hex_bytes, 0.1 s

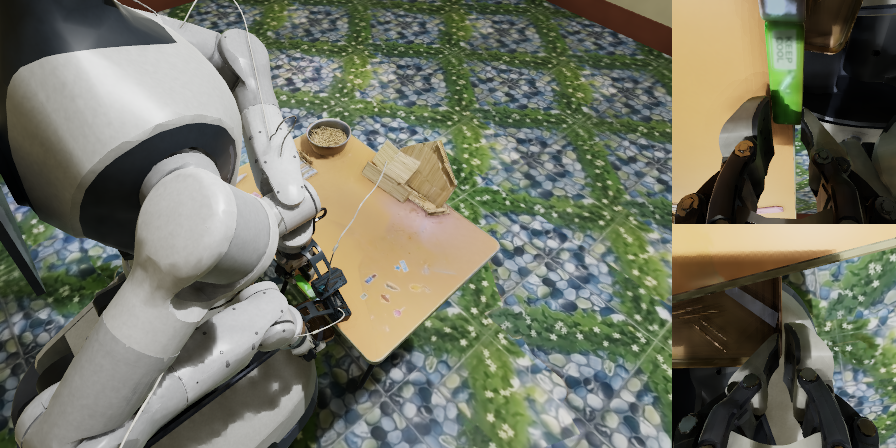R -48 923 391, 29 94 18, 46 3 -89, 2. L -84 845 519, 0 100 0, -77 1 -63, 20. Camera 859, 0 78 62, 100 0 0

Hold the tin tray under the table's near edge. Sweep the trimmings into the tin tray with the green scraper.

800800800800800800FFF7EB7EB7C88067FC7F9FFF
